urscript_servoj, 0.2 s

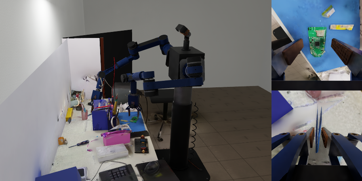R joints -18 79 -19 124 47 -48, 679 -188 20, 26 33 -91, 80 -60 2, 18. L joints 4 98 -50 88 -72 41, 341 -11 45, -1 1 -100, 92 -39 -1, 67. Camera 508 1776 918, -10 -93 -34, -99 10 0
servoj([-0.3218, 1.3867, -0.3251, 2.1683, 0.8141, -0.8315]) # right
rq_move(195) # right
servoj([0.0645, 1.7155, -0.8774, 1.5318, -1.2587, 0.7166]) # left
rq_move(29) # left

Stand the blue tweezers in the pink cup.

servoj([-0.3212, 1.3760, -0.3510, 2.1470, 0.8006, -0.7808]) # right
rq_move(192) # right
rq_move(24) # left
